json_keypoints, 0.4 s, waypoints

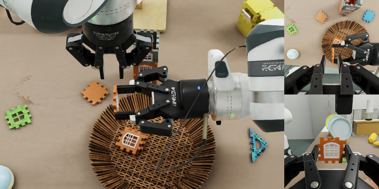R 375 59 182, -7 100 -4, 100 7 -3, 54. L 394 70 259, -1 2 -100, 5 -100 -2, 30. Camera -7 2 867, 50 2 -86, 4 -100 0
{"right": {"points": [383.4, -60.7, 186.7, 338.3, 56.3, 182.7, 411.8, 61.4, 180.5]}, "left": {"points": [395.8, 68.1, 378.9, 395.3, 45.3, 258.6, 392.8, 94.8, 259.4]}}

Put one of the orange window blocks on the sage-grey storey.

{"right": {"points": [395.8, -59.1, 186.1, 373.5, 60.1, 185.8, 407.4, 61.6, 185.9]}, "left": {"points": [389.9, 71.5, 363.4, 391.9, 46.4, 243.4, 389.4, 96.6, 243.4]}}
